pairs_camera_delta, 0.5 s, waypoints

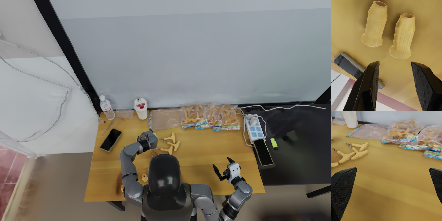R 282 265 987, -40 -57 72, 91 -34 23, 82. L -159 204 1184, -39 37 84, 33 91 -25, 35. Camera 1152, -2 -57 -82

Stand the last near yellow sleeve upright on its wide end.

R: position x=+0 y=+0 z=+0 | L: position x=+6 y=+19 z=+39 rotation rx=+0.7 ry=+0.8 rz=+1.1 grip=-1
